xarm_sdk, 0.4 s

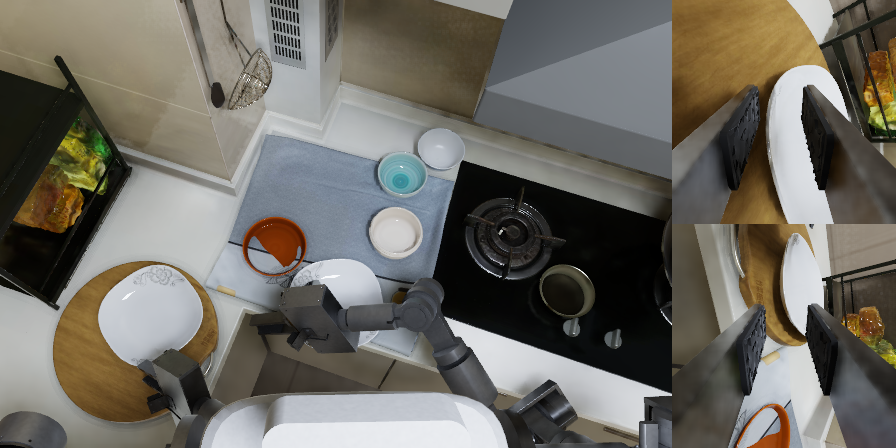R 292 148 126, 7 89 -46, 32 41 85, 25. L 211 367 87, 44 72 -53, 64 16 75, 25. Camera 12 32 1244, 40 -3 -92, -2 -100 2
right.set_servo_cartesian([292.0, 148.4, 126.3, 118.1, -14.7, 167.5])
right.set_gripper_position(223)
left.set_servo_cartesian([211.1, 367.3, 87.1, 125.0, -22.8, 133.4])
left.set_gripper_position(222)

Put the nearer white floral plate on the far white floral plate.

right.set_servo_cartesian([259.2, -3.0, 100.1, 122.3, -23.0, 151.1])
right.set_gripper_position(230)
left.set_gripper_position(227)
